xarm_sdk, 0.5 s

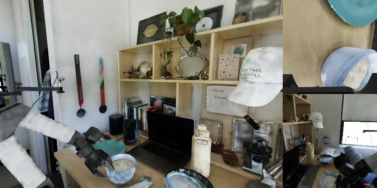R 282 1 53, 54 2 -84, 84 4 54, 47. Camera 9 -559 517, 65 75 -13, 76 -65 -1
arm.set_servo_cartesian([282.0, 1.5, 53.4, 147.2, 0.4, 92.4])
arm.set_gripper_position(542)

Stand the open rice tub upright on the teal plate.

arm.set_servo_cartesian([286.3, -2.4, 51.0, 145.8, -0.1, 91.8])
arm.set_gripper_position(531)
